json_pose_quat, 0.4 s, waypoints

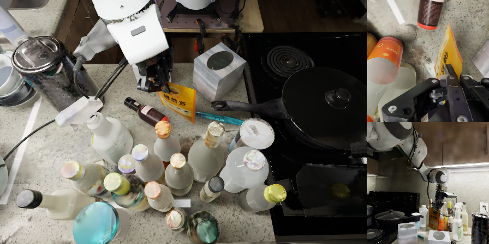R 649 -97 200, 1 21 -98, -93 37 6, 2. Camera 936 -54 592, -45 0 -90, 0 100 0
{"arm": {"position": [0.649, -0.097, 0.200], "rotation": [0.063, -0.554, 0.826, 0.082], "gripper": 0.002}}

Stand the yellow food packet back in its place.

{"arm": {"position": [0.659, -0.098, 0.196], "rotation": [0.058, -0.546, 0.832, 0.084], "gripper": 0.000}}
